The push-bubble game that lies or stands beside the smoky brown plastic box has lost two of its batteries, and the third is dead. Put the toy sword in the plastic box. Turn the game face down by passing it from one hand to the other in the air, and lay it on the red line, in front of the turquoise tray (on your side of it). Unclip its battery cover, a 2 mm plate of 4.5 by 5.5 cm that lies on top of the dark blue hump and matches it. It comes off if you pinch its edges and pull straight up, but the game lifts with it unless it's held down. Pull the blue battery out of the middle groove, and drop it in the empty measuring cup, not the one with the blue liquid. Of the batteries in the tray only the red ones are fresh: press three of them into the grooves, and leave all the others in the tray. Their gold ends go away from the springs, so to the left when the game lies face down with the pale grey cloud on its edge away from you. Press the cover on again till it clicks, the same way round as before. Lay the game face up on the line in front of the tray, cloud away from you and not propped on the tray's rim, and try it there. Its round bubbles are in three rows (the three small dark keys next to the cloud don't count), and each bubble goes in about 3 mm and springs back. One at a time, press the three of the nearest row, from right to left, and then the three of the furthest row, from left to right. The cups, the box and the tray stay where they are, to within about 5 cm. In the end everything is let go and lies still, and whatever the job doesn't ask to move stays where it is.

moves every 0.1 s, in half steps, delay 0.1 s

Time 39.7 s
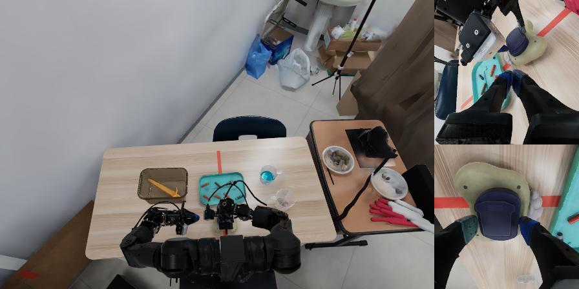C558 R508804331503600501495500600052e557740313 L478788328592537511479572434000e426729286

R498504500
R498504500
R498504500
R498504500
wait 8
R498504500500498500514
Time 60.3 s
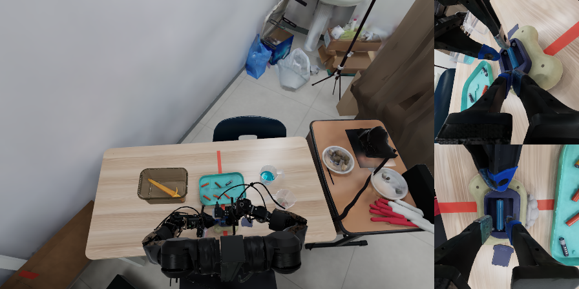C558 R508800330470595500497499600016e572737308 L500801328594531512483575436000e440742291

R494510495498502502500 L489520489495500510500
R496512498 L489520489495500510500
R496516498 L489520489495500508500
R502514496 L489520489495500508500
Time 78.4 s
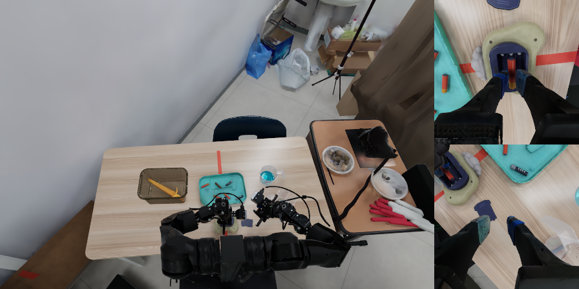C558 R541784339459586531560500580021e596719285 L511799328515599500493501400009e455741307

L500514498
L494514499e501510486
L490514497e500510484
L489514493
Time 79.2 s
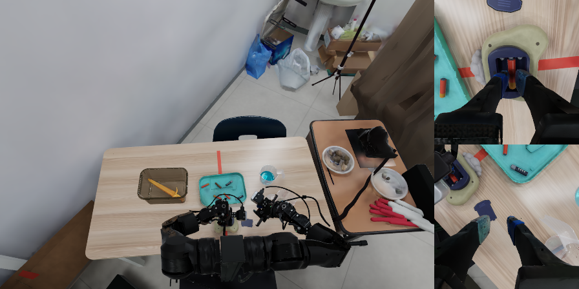C558 R541784339459586531560500580021e596719285 L511802328516599502493503400009e456743306

L489510493
L489510493
L489510493
L489508493
L489508493
L489508493
L491508493
L491510493
L491510493
L489508493
L489508493498500504514
L491508493498500504507
L491508493
L490508495
L490508495
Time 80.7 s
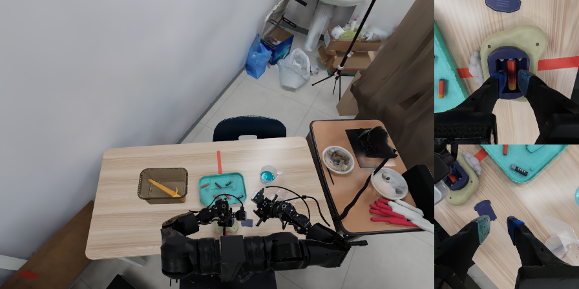C558 R541784339459586531560500580021e596719285 L511802328516599501493502400015e455743305

L490506497
L494496497499494488500
L498486500501490472500
L502478502502488466500
L506472505504488464500
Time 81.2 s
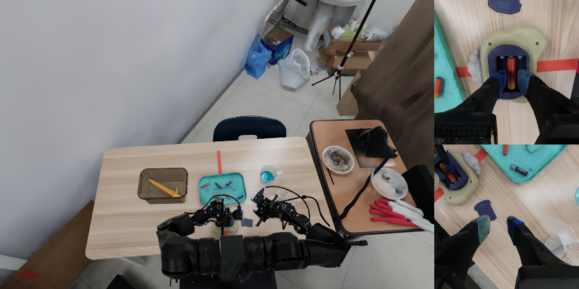C558 R541784339459586531560500580021e596719285 L510801327530596502499503400015e450742302

L509478507504494476500
L504488504503498492500
L507490507502500496485
L508490505502500496485
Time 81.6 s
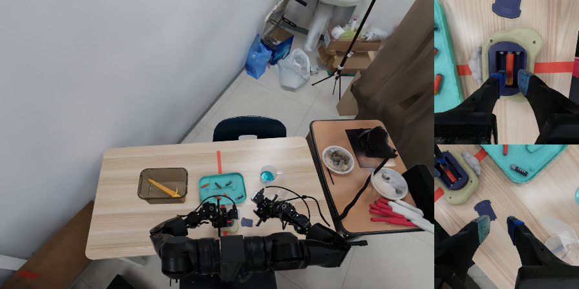C558 R541784339459586531560500580021e596719285 L510799327538593504502503400005e446742300

L507490507502500498495
L508492505
L505494507
L504496502
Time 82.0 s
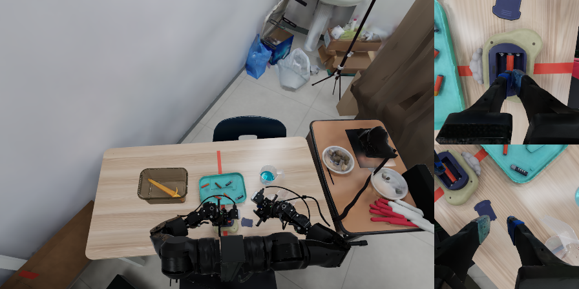C558 R541784339459586531560500580021e596719285 L510799327538592504502504400000e446742300

L504504500
L504510498500502500500
L502512498
L492510497
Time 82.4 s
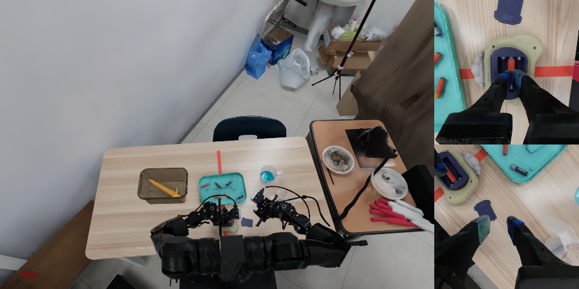C558 R541784339459586531560500580021e596719285 L511799328539592505502504400000e446742300

L488510495
L487510491
L485512490
L487512491
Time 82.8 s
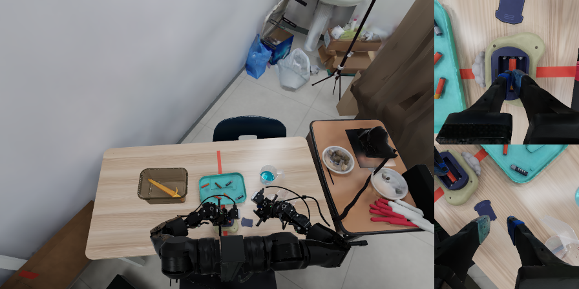C558 R541784339459586531560500580021e596719285 L511799328541591505502505400000e446742299

L491510491
L491510491
L491510491
L491510491
L491510491
L491510491
L491510493
L493508493
L493508493
L493508493
L493508493
L492506495
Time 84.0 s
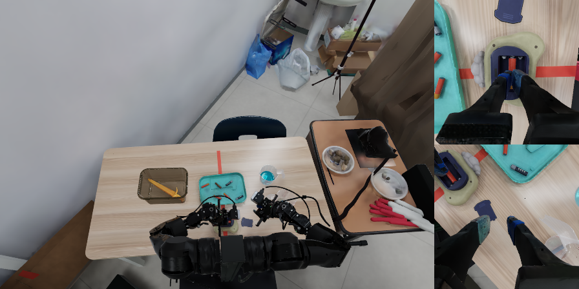C558 R541784339459586531560500580021e595721285 L511800328541591506502505400000e445742299

L492508495
L492508495
L492506495
L492506495
L492508495
L492508495
R480512520498504498500 L490484497
R462522538498508498500 L490460499498498502500
R451524545498508500500 L493448505
R455526544498508496500 L500446518505490490514
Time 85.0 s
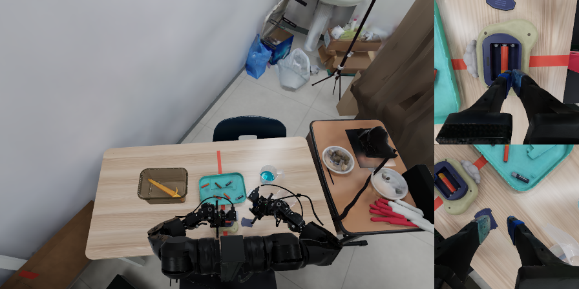C558 R535787344461587530562500579021e590728289 L506797324535594501501501400000e443740298

R451526545498508496500 L488454523507482489507
R449524541498506500500 L476464522507480491500
R451526541496506498500 L474468517505478488500
R453530543496508496500 L472470521505476486500
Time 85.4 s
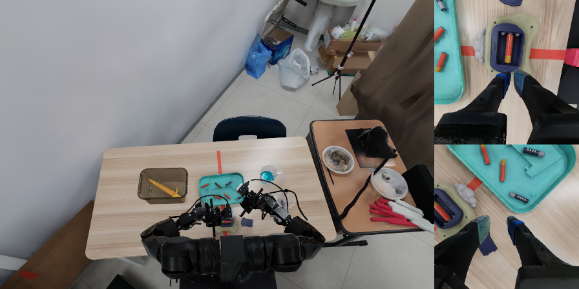C558 R525792352464588531565500576021e580736296 L501792326538592508513503401005e437738295

R451526541498508498500 L469472523505476486500
R451526541498506498500 L467472523507474487507
R451528543496506496500 L467470525507474489507
R451526541496506498500 L465472523507476489500
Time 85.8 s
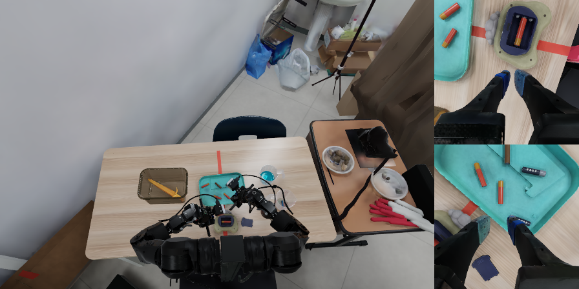C558 R515797361466589532569500573021e569741303 L492790328540590515530503405010e430733289

R462538532498506498500 L461468528507470487505
R471554525 L447468527507466487505
R487540511 L447468531509466489507
R498516502 L455470525509472491505
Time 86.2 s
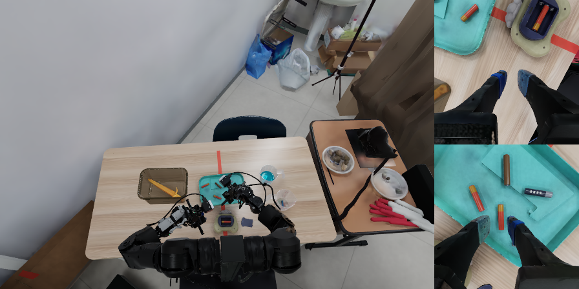C558 R508804365468589532571500570021e560742308 L481787330540588525549502413017e424727284

R502500504 L469472525507478489500
L486478521507486491500
L490480521509488493505
L490478521507488493505
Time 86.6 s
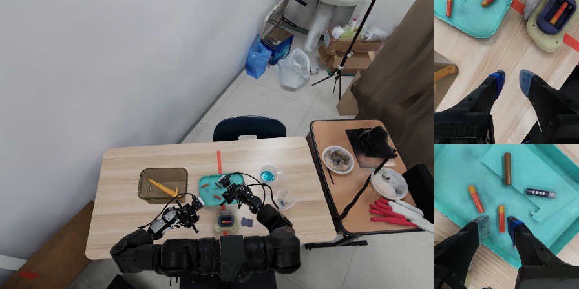C558 R508804366468589532571500570021e559742309 L476785331540587530559501419021e421722281

L488478523507488493500
L492478523509490493500
L494482519509490495500
L494480519507490495500
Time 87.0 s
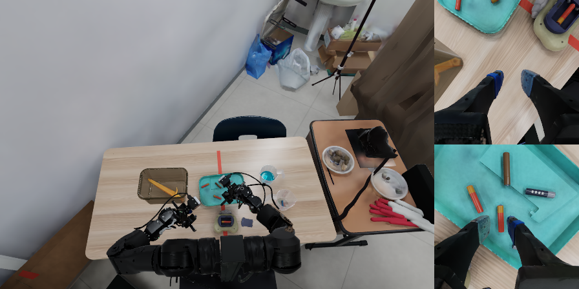C558 R509804366469589532571500570021e559742309 L472784332538586533564501423023e419719279

L496480520507492493500
L496480522509492493500
L500482518509494495500
L506484519507496495500
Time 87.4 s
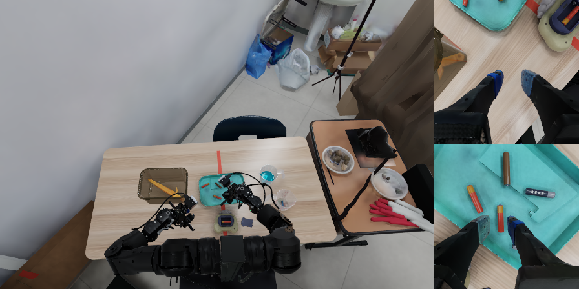C558 R509804366469589532571500570021e559742309 L470783333538586535567501426023e419718278

L510484519507498495500
L510482519507498495500
L508482519509500495500
L510484519509500495500
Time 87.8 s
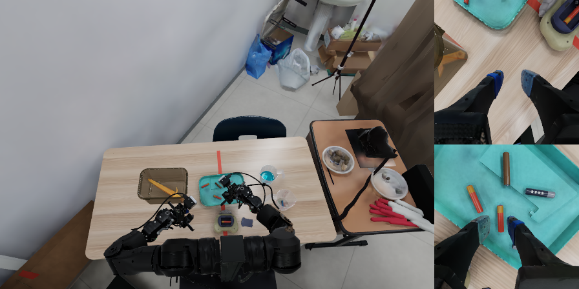C558 R509804366469589532571500570021e559742309 L470783333538585536568500427023e418717278

L507490513
L505492509
L504494504
L504496502
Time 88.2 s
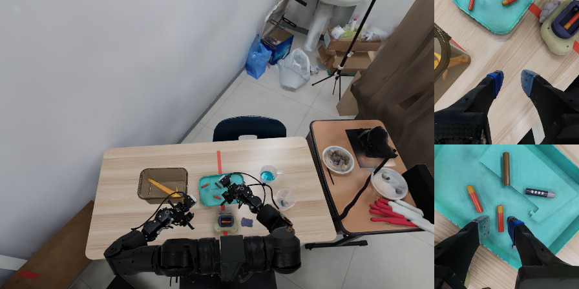C558 R509804366469589532571500570021e559742309 L471782334539584537568501427023e418717278

hold
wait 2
R502518498498496500500
R502536496498490500500
R503540494498492498500
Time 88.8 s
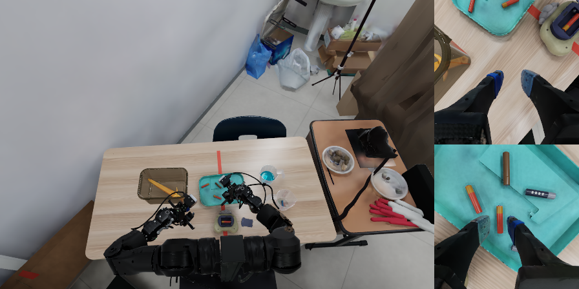C558 R509807366467589531569500573021e558742309 L471782334539584537568501426023e418717278

R500532496
R498518498
R498512498
R496506500
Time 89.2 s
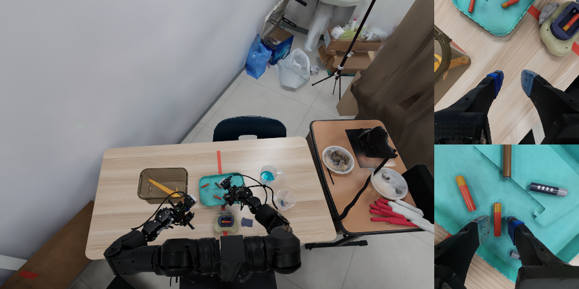C558 R509811366467589531568500573021e556742310 L471781335539584538568501426023e418717278

R496504496
R498504496498500500478
R498502496500500500478
R498502496500500500490
